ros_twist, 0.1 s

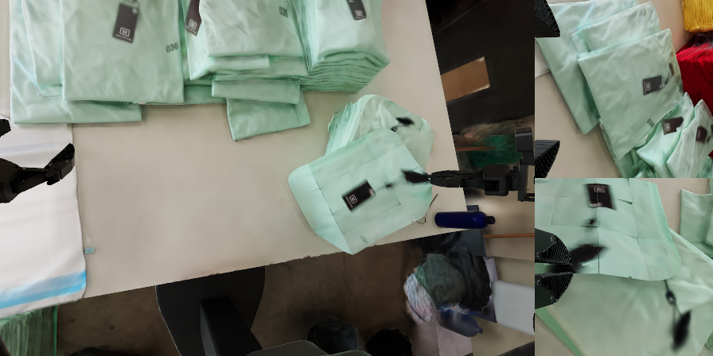R 380 -513 237, 15 44 -89, 45 -83 -33, 9. L 479 445 149, 76 -32 -56, -37 -93 2, 105. Camera 299 201 758, 14 -34 -93, -5 -94 34

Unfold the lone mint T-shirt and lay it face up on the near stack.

right_twist: {linear: {x: 0.049, y: -0.108, z: -0.015}, angular: {x: -0.34, y: -0.21, z: 0.19}}
right_gripper: {position: 0.000}
left_twist: {linear: {x: 0.000, y: 0.000, z: 0.000}, angular: {x: 0.00, y: 0.00, z: 0.00}}
left_gripper: {position: 0.105}
